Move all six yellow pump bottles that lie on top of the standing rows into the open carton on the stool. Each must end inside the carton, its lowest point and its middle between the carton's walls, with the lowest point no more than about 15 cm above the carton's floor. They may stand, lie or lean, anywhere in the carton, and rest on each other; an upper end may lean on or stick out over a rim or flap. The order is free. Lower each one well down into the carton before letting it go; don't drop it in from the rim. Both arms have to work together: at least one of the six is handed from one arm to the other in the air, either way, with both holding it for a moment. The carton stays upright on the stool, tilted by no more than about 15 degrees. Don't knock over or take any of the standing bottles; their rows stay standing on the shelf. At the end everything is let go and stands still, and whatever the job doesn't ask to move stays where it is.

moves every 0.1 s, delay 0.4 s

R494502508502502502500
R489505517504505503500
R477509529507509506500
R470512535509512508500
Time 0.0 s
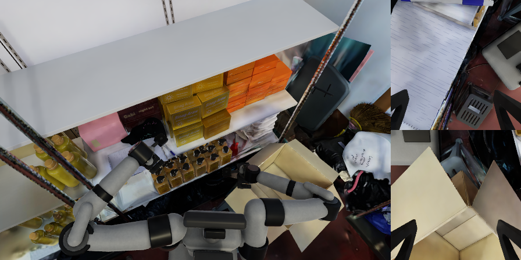C558 R559792354499600500503500600089e612706301 L449725353501596528574518435089e416674270

R461514540513515512500e488546524
R456515541515518515500e484556520
R458513538515519517500
R460512532515518517500
R465514522513518518490
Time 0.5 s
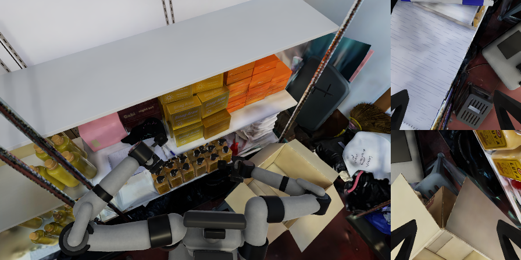C558 R547794370489598518520484597089e609720307 L449725353501596528574518435089e416674270

R466512518512518520490
R470508515512518521487
R469505511512517522493e471554472
R474503508512516523490e469549466
R477503507512516524494
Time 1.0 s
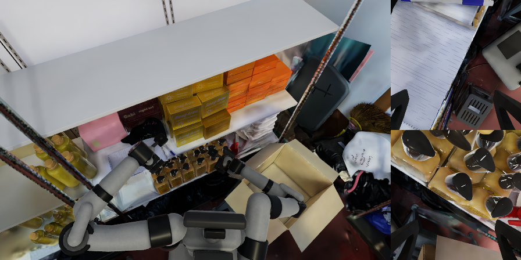C558 R531798389476581553557468575078e599751307 L449725353501596528574518435089e416674270

R482505505511515522500
R482505503510513522500
R489506505508512518500e460528463
R490507503507510516500e458525465
R490507501504506514500
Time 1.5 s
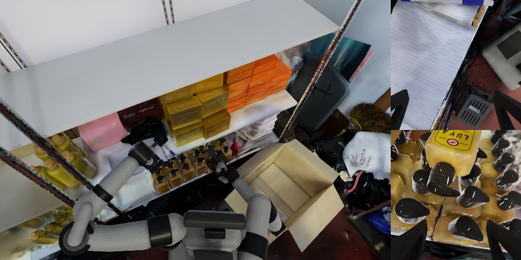C558 R518798394467554577585482549065e583774293 L449725353501596528574518435089e416674270

R493507500503504510500
R500503502502503504500e483506488
Re487504491
hold
hold
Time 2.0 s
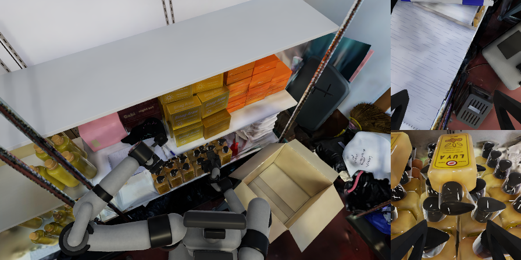C558 R513801396468535588594500534065e569784280 L449725353501596528574518435089e416674270

hold
hold
R496502510
R492505519
R488507528e473503518
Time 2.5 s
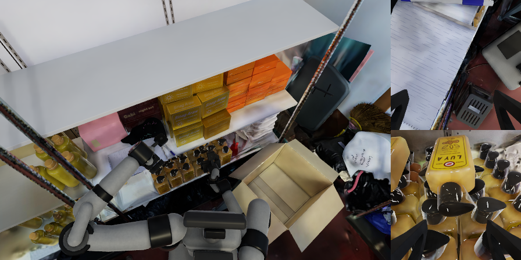C558 R513801396469534589595501533065e564786279 L449725353501596528574518435089e416674270

R487503532e469502520
R488501528
R490499522
R494497513502500501476
R494497504501500500476e488501500
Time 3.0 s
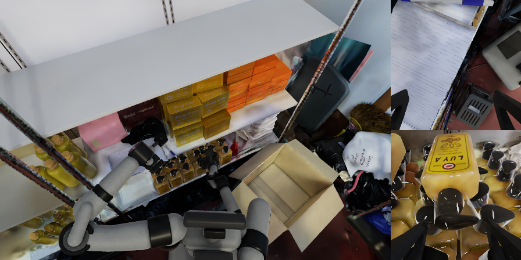C558 R510804405469536588595500533065e559786284 L449725353501596528574518435089e416674270

R494499499501500500464e487502495
R494501498500501501479
R497501498500500501471
R498501499500500500474
R498501499500500500475
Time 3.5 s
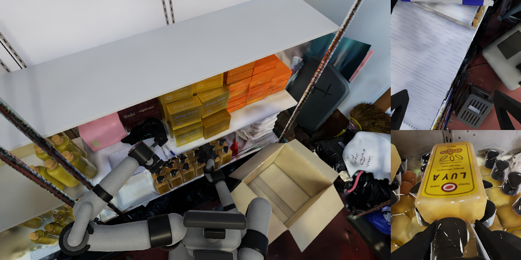C558 R507803411469534589594500533030e553786289 L449725353501596528574518435089e416674270

R498501499500500500475
hold
R500493499502500506490
R501485500504499512490
R504482501501498523490
R505479503498497530490
R506476504496496532490
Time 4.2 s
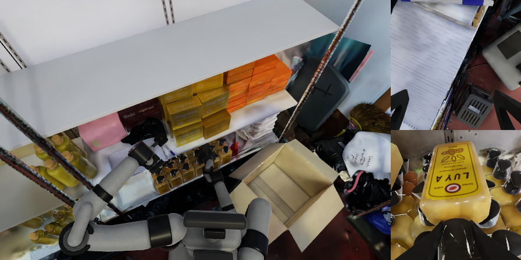C558 R506803411469533589595501533026e550786287 L449725353501596528574518435089e416674270

R503481503498497520490e494501499 Le500500500
R503480503497497520490
R501482503499498515490e500500503 Le500500500
R505479504498497519490
R502481503500497514490e503500504 Le500500500
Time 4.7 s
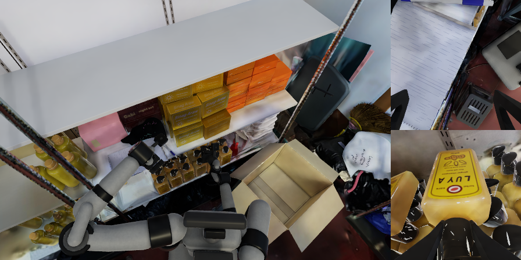C558 R509800410454523586585540535026e547787283 L449725353501596528574518435089e416674270

R504477504499497519490
R504473501498496520490
R504476502500498514490e500500504 Le500500500
R502473500500498513490
R499476501502498509490
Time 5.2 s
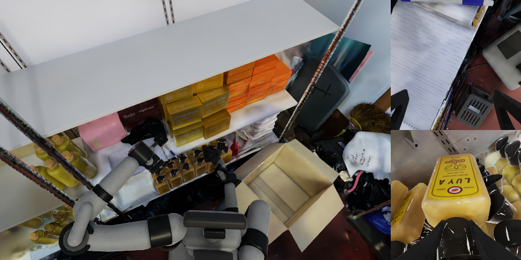C558 R510798409444515582569564535026e547787284 L449725353501596528574518435089e416674270

R501478503504499505490
R501482505504500503490
R500482505504500503490
R499482504504500503490
R499482504504500503490
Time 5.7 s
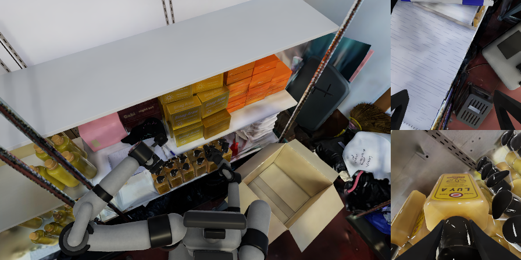C558 R512795408440511579557576532026e546787284 L449725353501596528574518435089e416674270

R499484504504500502490
R499488503503500502490
R499493501
R499497500
hold
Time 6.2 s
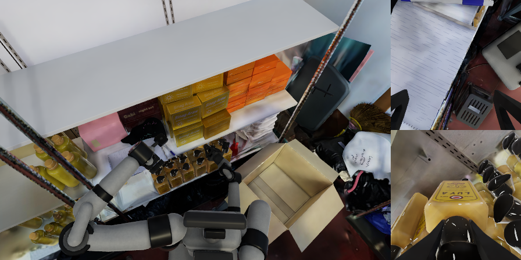C558 R512792409440508580556576534026e546787284 L449725353501596528574518435089e416674270

hold
R505495493502499501490
R512490486503498503490
R523484475502493502490
R530487467500488499490
R531479461498480494490
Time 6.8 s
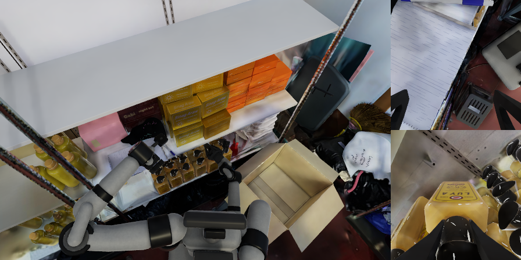C558 R512789409440505580554576536026e548787284 L449725353501596528574518435089e416674270

R530474458497475490490
R527467466498473485490
R524465473500474483490
R521469481500475481490e574460538
R522473486500477480490e578445537
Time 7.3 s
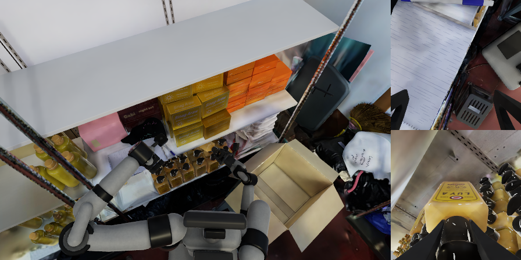C558 R525777392421506561544575550026e563785283 L449725353501596528574518435089e416674270

R526480494496477478490
R530485499493479477490
R540487503490483476490
R550490505488487475490e540386524
R565495502488493473490e527390510
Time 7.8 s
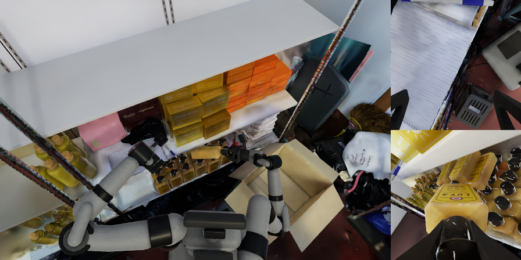C558 R532760381407531520536563569026e594764297 L449725353501596528574518435089e416674270

R577494501490497471490
R581497498495501472490
R579502493498503475490
R575508486500504479490
R576513484501505480490e507465468
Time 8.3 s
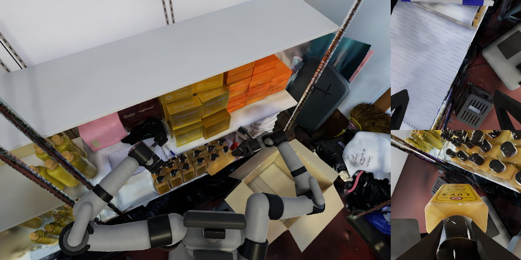C558 R552758376425564483541565564026e612722306 L449725353501596528574518435089e416674270

R575518482503505482490e506468466
R576521482505506482490
R576525483508506483490
R571532477506506484490
R563537475505506486490
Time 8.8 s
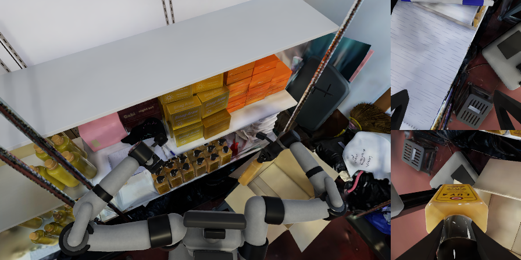C558 R583765366449584480559551563026e615700296 L449725353501596528574518435089e416674270

R560536478507506487490
R550527484507505489490
R544521487505505490490
R532510494503504492490
R522502498501503495490
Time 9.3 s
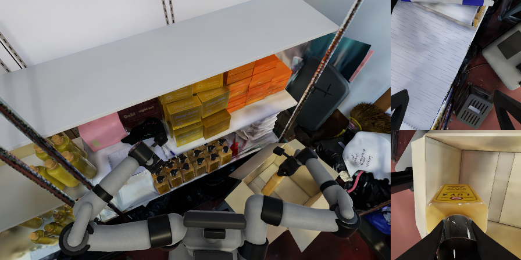C558 R609780356467594492569530566026e615691284 L449725353501596528574518435089e416674270

R518497501501503496490
R518497501501503496490
R518497501501503495490
R518497501501503495490
R522505498502503494490
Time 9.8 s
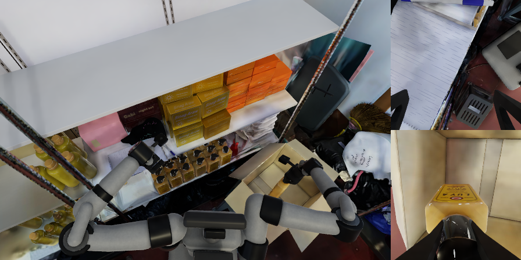C558 R615786352471596496572524565026e615689282 L449725353501596528574518435089e416674270

R523514494503502495490
R529529486505502494490
R533541480505502493490
R536550477506503492490
R534554478506503492490
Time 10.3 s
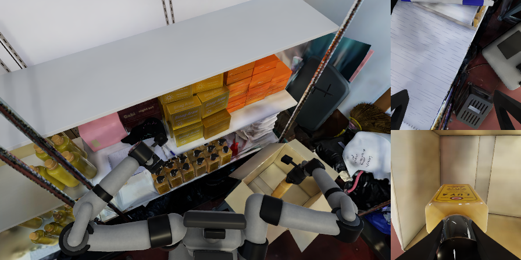C558 R622787352477597500575518564026e615690281 L449725353501596528574518435089e416674270

R525556484505502494490
R517558488504501496490
R503556494
R497552497499499500490
R496542501
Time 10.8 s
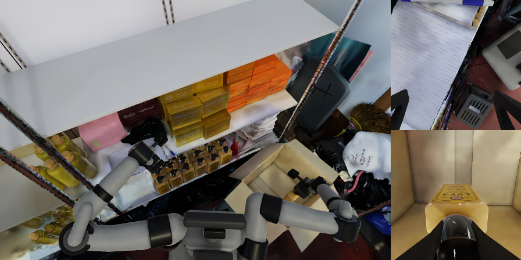C558 R638811342489599511579502561026e616697283 L449725353501596528574518435089e416674270

R500533505
R502523502
R502518500
R501509501
R503503503
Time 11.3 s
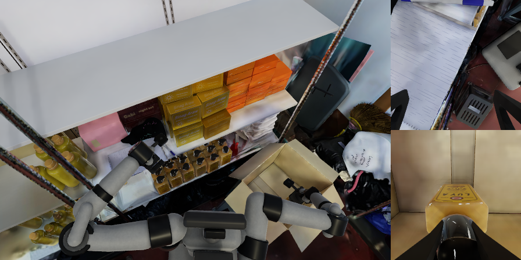C558 R637834341489599512579502562026e618712288 L449725353501596528574518435089e416674270

R503502500
R503501501
R503501501
R503501501
R503501501
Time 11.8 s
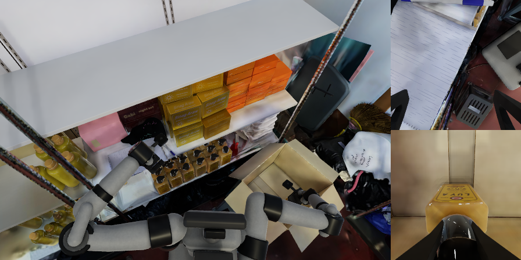C558 R638837341489599512579501562025e618717289 L449725353501596528574518435089e416674270

R502501501
R502501500
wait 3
R502500500500500500540
R501500500500500500540
R500501499500500500535
R495502497499500501515
R496501497
R497501497
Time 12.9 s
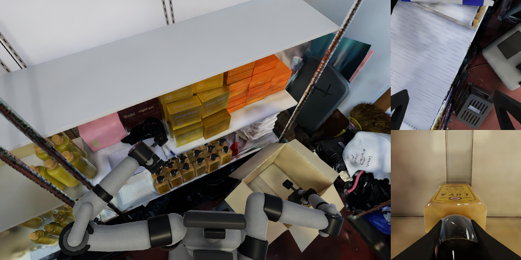C558 R640837342491599513579499562050e618717289 L449725353501596528574518435089e416674270

R497501497
R497501498
R499491499
R502481501
R503463503
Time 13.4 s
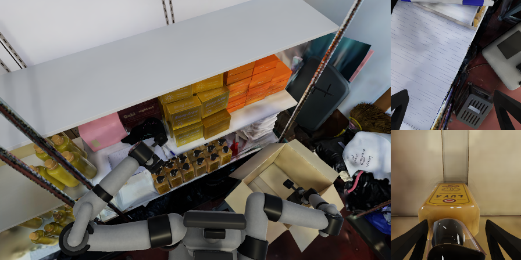C558 R639837342491599513578499562064e618716289 L449725353501596528574518435089e416674270

R506449506
R490443510501494497500
R476444514501489496500
R459453518501484496500
R453460521501482495500
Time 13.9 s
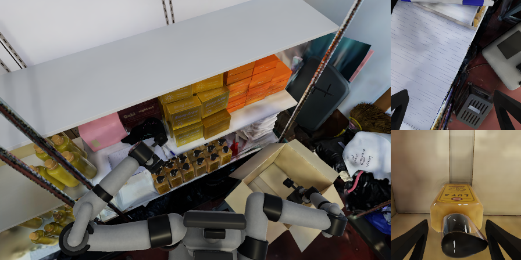C558 R637827342489599512578501563064e618709287 L449725353501596528574518435089e416674270

R446471520501482496500
R443477522501482496500
R442483523502483496500
R437485526503483498500
R437487527504484498500
